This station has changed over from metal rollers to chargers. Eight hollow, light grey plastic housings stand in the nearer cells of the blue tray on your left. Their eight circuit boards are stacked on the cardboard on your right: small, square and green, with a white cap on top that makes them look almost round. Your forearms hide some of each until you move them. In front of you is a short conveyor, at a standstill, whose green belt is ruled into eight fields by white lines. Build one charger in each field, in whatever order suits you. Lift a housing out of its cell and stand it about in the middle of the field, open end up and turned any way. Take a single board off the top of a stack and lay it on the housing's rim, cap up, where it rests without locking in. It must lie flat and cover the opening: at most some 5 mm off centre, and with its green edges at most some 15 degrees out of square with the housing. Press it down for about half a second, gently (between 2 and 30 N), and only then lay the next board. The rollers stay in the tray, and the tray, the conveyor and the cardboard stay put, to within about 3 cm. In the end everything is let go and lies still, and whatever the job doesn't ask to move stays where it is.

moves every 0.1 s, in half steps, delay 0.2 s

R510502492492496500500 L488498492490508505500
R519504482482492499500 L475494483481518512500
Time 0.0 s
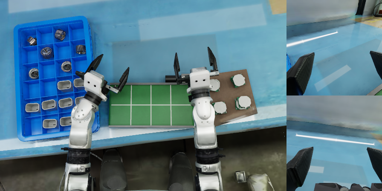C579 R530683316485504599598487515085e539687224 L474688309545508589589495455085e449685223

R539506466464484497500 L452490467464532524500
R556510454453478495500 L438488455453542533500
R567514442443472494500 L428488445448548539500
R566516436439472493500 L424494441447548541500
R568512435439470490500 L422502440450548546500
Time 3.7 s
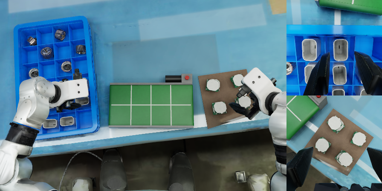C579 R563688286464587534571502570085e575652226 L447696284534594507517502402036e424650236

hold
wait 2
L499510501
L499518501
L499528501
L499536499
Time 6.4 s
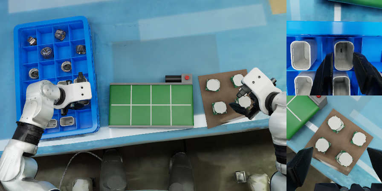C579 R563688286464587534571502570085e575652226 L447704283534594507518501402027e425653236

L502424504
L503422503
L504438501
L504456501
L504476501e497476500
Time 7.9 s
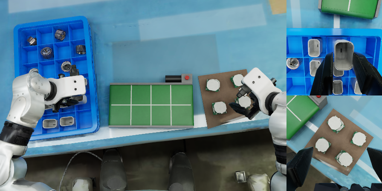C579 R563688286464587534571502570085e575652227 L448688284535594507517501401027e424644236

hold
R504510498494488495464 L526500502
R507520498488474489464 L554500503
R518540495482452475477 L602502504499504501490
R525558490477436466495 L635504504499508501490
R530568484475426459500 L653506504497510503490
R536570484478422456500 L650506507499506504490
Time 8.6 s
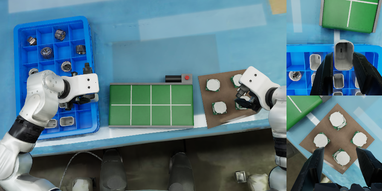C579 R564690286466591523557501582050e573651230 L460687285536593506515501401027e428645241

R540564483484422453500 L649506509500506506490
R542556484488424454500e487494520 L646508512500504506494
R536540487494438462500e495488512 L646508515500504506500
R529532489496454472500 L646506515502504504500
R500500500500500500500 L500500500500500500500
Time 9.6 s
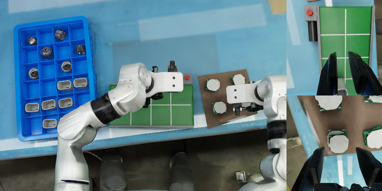C579 R572705284496600499496501600050e569651237 L508687285538593500502499400017e460647258

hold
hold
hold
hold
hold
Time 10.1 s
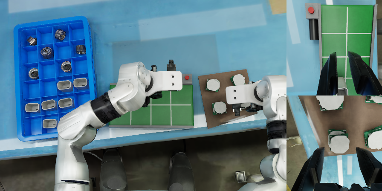C579 R572705283497600498495502600050e569651237 L507687286537593500503499400017e460647258

hold
hold
R506504500500494497500 L473502500
R511510497498486493500 L445506498
R508508497498488493500 L398512496501492501518
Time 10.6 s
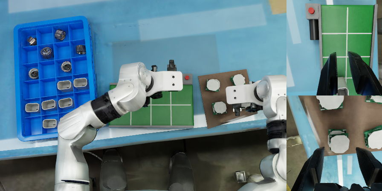C579 R572705283498600498495502600050e569651237 L507687286537593501503500400017e458647257

R501506499498492496500 L374514493503488503518
L389510491501490501511
R496502502 L423506489501496499500
R497502500 L467502492
R497502500 L487500494
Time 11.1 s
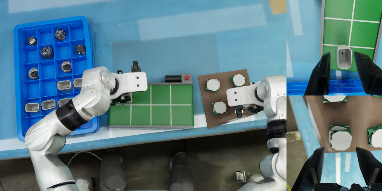C579 R574706283502600498491502600050e569651237 L484690286533594506511502401035e442648253

L503498494
L501500496
hold
hold
L498510493
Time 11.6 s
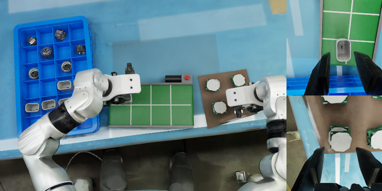C579 R574706283501600498490502599050e569651237 L481690286533594506510503401035e438649251

L498520490
L500528492
L501530499
L501530501
L503528503
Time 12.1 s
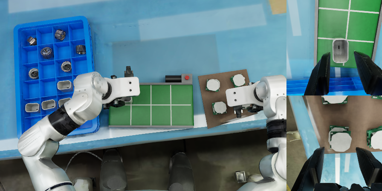C579 R574706283501600498490502599050e569651237 L480694284534594505511501401035e438651250

L500522503
L499516501
L499510501
L499506501
L499504501
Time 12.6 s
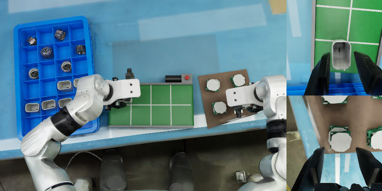C579 R574706283501600498490502599050e569651237 L481698284535593505511501401035e438653249

L499504501
L499504501
hold
L500502500500500503482
L500502500500500500482
L499502499500500500490
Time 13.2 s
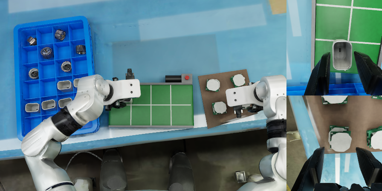C579 R574706283501600498490502599050e569651237 L481698284535594505510501401032e438653249

L500500500500500500492
L499492499500500500492
L499482499500500500492
L499460499
L501440501
L503428500
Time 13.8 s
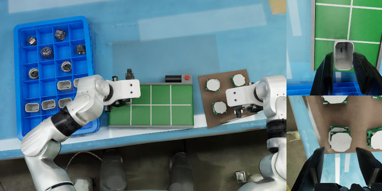C579 R574706283501600498490502599050e569651237 L480696284533594505510502401027e438652249

L504426498
L503442497
L503460497
L503478497
L503486500
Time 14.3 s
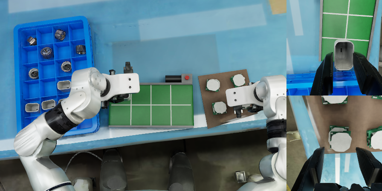C579 R574706283501600498490502599050e569651237 L480684285533594506510503401027e438645251

L503490500
L503492500
L503492500
L503492500
L501494501
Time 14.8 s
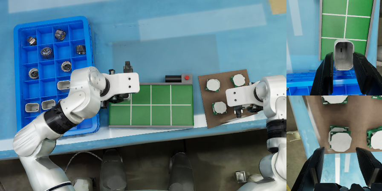C579 R574706283501600498490502599050e569651237 L480683284533594505510502401027e438644251

L500496500
hold
hold
hold
L530500503
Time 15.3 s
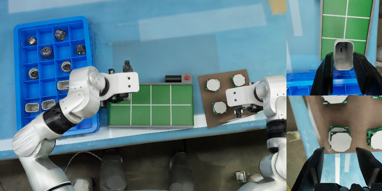C579 R574706283501600498490502599050e569651237 L481682284534594505510502401027e439644251

L558500504
L605502509499504501490
L631506514499504504490
L647512520500504506490
L643516525500500506490
L604548525502498504490
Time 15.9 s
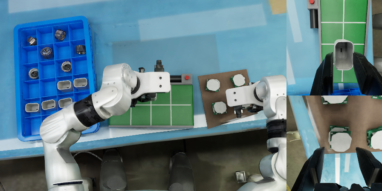C579 R574706283501600498490502599050e569651237 L503681284536593502503501400027e454644257

L575578522502500504490
L526590521504498504490
L505584515504498504490
L491556513506498505490
L497534506504502504490
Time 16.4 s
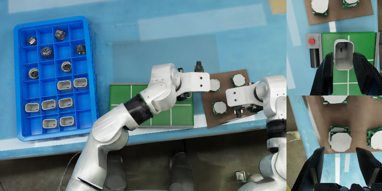C579 R574706283501600498490502599050e569651237 L524693287536593500502500400027e478647255

L496516504503504506490
L494512500503502506490
L496510499503502506490
L496506499
L494508500
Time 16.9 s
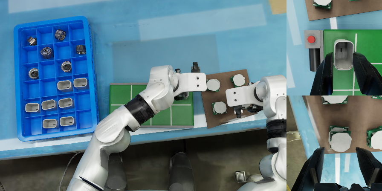C579 R574706283501600498490502599050e569651237 L524698288536593502503501400027e479650255

L494508500
L494508500
L497506500
hold
hold
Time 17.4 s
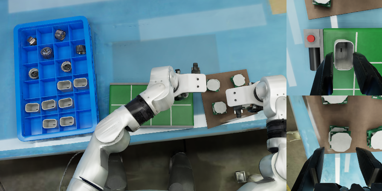C579 R574706283501600498490502599050e569651237 L523698288535594502503502400027e479650255

hold
R497514500 L500500500500500500514
R496528502 L500500500500500500511
R497530500 L493476499500500500507
R500522500 L487452499
R501510499 L447448495499498499500
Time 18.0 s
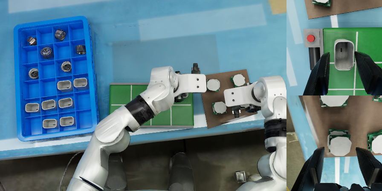C579 R573709283501600498489502599050e568652238 L523698288534594503502502400037e477650255

R501504499 L415458490499496499500
R501500499500502500477 L376476484499492499500
R501498499500502500477 L367486474497496497500
R501498499500502500487 L357488475498496496500
R503498500500500500493 L360486478500496494500
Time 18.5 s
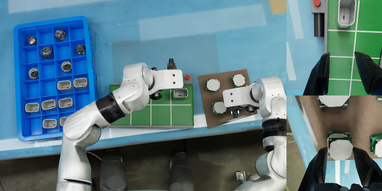C579 R573711283501600498490502599037e568653238 L503692289532595505508503400037e459649257

R497474500500500500493 L363484481501496493500
R493450502500502500493 L359484485501496493500
R449428508500504500490e510458498 L358484490502496491500
R409420514501506501490e499456510 L358484492502496491500
R372432510499510501504 L361498495505494491500
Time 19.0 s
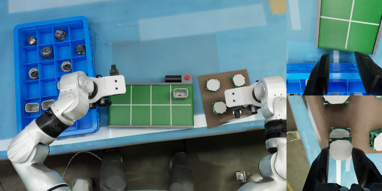C579 R572703284502600498491502600033e568650239 L464693284530595506517500401037e431648244

R357446505497512503500 L364510498507494493500
R355454511497512503490 L394516501507496493500
R362458512499512501490 L421510506507496495500
R393474511499512499504e439474550 L458500508506496497500
R424488506500510497500e449474535 L479496505
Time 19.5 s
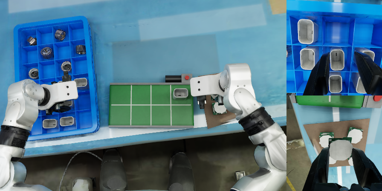C579 R544691287500600497495503600033e563645244 L438697282532595507520500402037e422647234

R460502499497508500490 L494492503
R483506498 L497492503
R496498502500502500504 L497492503
R496496502 L497492503
R496496502501500501490 L497494503
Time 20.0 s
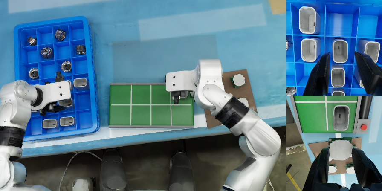C579 R532690288502600497501503600033e555642251 L435697282532594508521501402037e422647233

R494494503 L496496502
R496494504501500501504
R496496504
R497498503501498501490
hold
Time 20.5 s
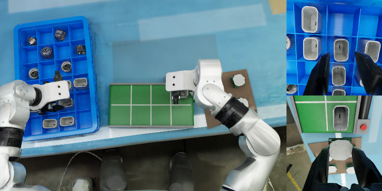C579 R532689288502600497501503600034e555641251 L434696282533594509522502402037e422647233

hold
R501500499500500500504
hold
R493504499499500499490 L501508499
R483506501 L501518499
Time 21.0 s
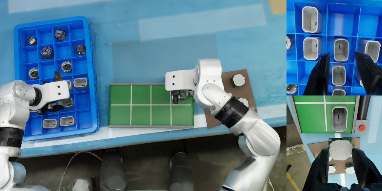C579 R532689288501600498501502600033e554642251 L434696282533594509522502402037e422647233

R469512501 L501528499
R460514502501500499504 L503532500
R462522503e471492514 L501532501
R469526504501500499490e474492511 L500532500
R484530499 L499526499
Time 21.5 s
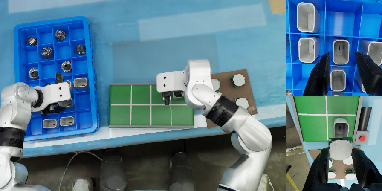C579 R525691288501600497499503600033e551643253 L435700282534594510522502403037e422649233

R493532496499500499504 L499518499
R501518499 L500510500
R501510499500500497490 L500508500
R501504499 L501506499
R501504499499500499504 L501506499
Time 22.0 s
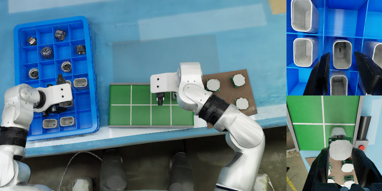C579 R522696289501600498499502600033e548643254 L435704282534594510523502403037e423651233

L500504500
R501502499499500499490 L499504499
hold
R500502500500500500504
hold
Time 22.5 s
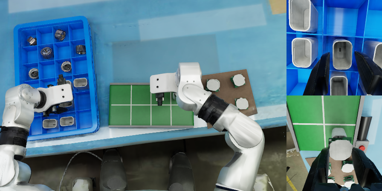C579 R522696288501600498499502600033e548643254 L434704282533594509522502402037e423651234

R500500500500500500490
R500502500500500500514 L501500501500502500481
R500504500500500500513 L501502501500502500481
R500492500500500500509 L500500500500500500489
R500478500 L500500500501500499492
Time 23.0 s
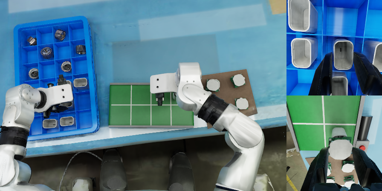C579 R522696288501600498499502600040e548643254 L435705282533594509522502402028e423651234

R500474500 L500490500501500499492
R501478501e500470500 L500480500500500500492
R500490497500500500468e497474500 L500458500
R500498494499500499468 L501440501
R500512494499500499481 L501426501
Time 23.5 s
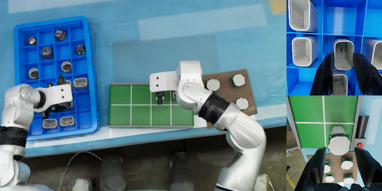C579 R522692289501600498499502600039e548640254 L434703282532594509521502402027e422650233

R500512500 L504424501
R500514497 L506440503
R503516494 L506458500
R503510494 L506478500
R503508494 L503486500e500486500
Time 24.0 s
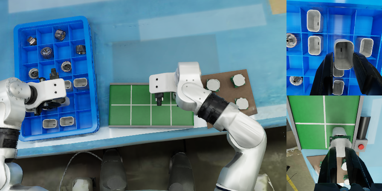C579 R522694288502600498498502600014e547639254 L434690282532594509521502402027e421644233

R503508494 L503492503e500488500
R503508494
R503508494
R503508494
R503506494
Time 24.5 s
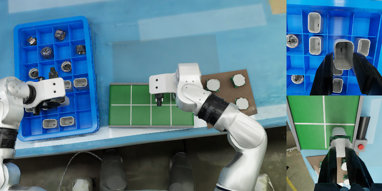C579 R522694288502600499498501600014e548639254 L434688282532594509521502402027e421642233

R503506494
R503506494
R501508496
R510484495497500500535 L525498499
R515462495497500500535 L552498496500502500490
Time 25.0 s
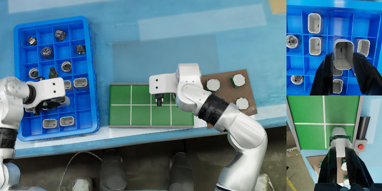C579 R522694288502600499498501600014e548639254 L435688282533594509521502402027e421642233

R553458492497498500523 L601500487499506499490
R582464493500496500505 L635502482499508499490
R621496489500494500500 L659506477497510500490
R633524488500488500500 L663506476496510502490
R642546489501488499500 L657506476497510503490
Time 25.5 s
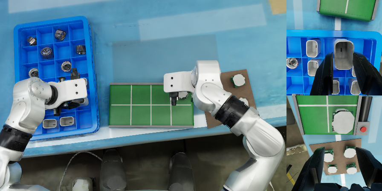C579 R533688287501600497500503600049e556636250 L453687281535593509517503402027e423642236

R638554494503486500500e546514455 L653508475496508504490
R631562495504488498500 L650508478497506506490
R624570494503490500500 L649506479497506506490
R592566494501492501500 L646506482499506504490
R565552500503494500500 L645506486500504506490
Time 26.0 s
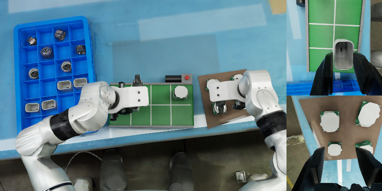C579 R563700284502600497494503600049e568639240 L490687276536593504507501400027e441647251

R533528503 L631522490502504504490
R518510501 L612536499504502504490
R511500499 L568552505
R508500497 L537558510506500503490
R510500498 L510544509506500503490
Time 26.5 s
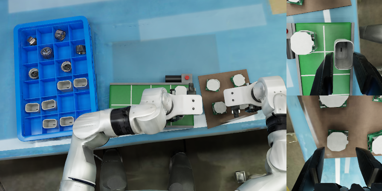C579 R572708283500600498490502599049e568645240 L520691272535594499501499400027e468650257

R508500497 L506528503506502503490
R507500498 L504510501506504503490
L504506498
L504502498
L504500498
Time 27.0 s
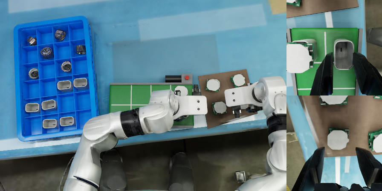C579 R573708283501600498490502599049e568645240 L523698273534594501503500400027e471654256

L504500498
L504500498
L504500498
hold
hold
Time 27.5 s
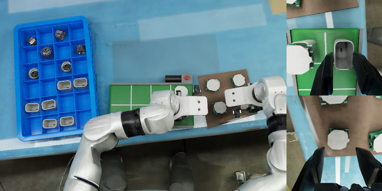C579 R573709283501600498490502599049e568645240 L523698273534594502502501400027e472654256

hold
hold
R493502496 L500500500500500500514
R487506494 L500498500500500500511
R487518494 L497480500500500500507
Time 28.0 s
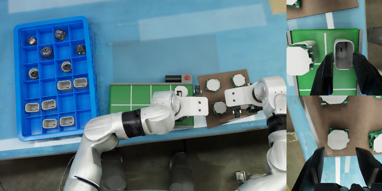C579 R573709283501600498490502599049e568645240 L523698273534594502501502400028e472654256

R491528498 L493460502
R497526500 L466454510499498501500
R497520503 L443458515496496504500
R499508501 L409476525498494509500
L388490528496496513500
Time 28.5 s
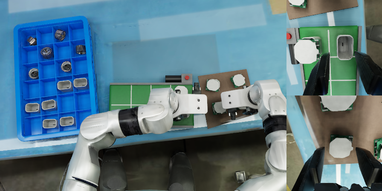C579 R572713282501600498491502600049e568646240 L518691276532595504502503400037e467649257

R499498501500500500477 L375500533496496516500
R499498501500500500477 L375504530496500516500
R499498501500500500487 L375502533496500516500
R499498501500498500493 L373500538499498516500
R493474499500500500493 L373500541499498516500
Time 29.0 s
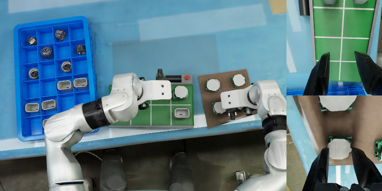C579 R572713282501600498491502600034e567646240 L494690282522598504506502400037e452644257

R487450499500500500493 L370500544501496517500
R451426491500504500490 L368504544501496517500
R414420481499506501490 L366508546501496517500
R375424470499508504490 L373520541499496516500
R357432464499508504490 L380532537498494514500
